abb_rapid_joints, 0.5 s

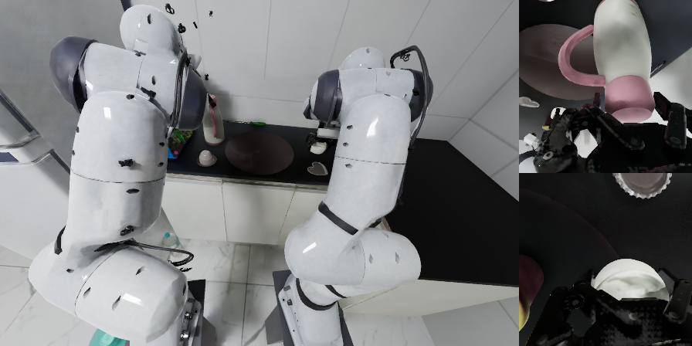R joints -9 33 -14 -98 9 131 -18, 628 -454 15, 0 0 -100, 18 98 0, 88. L joints -26 34 36 -77 -55 107 89, 751 100 224, 19 -51 -84, 94 34 0, 75. Camera -114 8 611, 69 -14 -71, -13 -99 7
T_ROB_R: MoveAbsJ [-8.6,33.3,-13.8,-98.4,9.5,130.9,-18.4], vmax, fine, tool0;
T_ROB_R: g_MoveTo 87.8;
T_ROB_L: MoveAbsJ [-25.7,34.3,36.5,-77.3,-54.9,106.8,89.0], vmax, fine, tool0;
T_ROB_L: g_MoveTo 74.7;

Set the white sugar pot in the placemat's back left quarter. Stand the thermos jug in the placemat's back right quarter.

T_ROB_R: MoveAbsJ [-8.8,34.1,-13.7,-96.7,9.6,129.8,-18.3], vmax, fine, tool0;
T_ROB_R: g_MoveTo 44.4;
T_ROB_L: MoveAbsJ [-25.5,34.3,36.5,-77.3,-55.0,106.6,89.0], vmax, fine, tool0;
T_ROB_L: g_MoveTo 21.2;
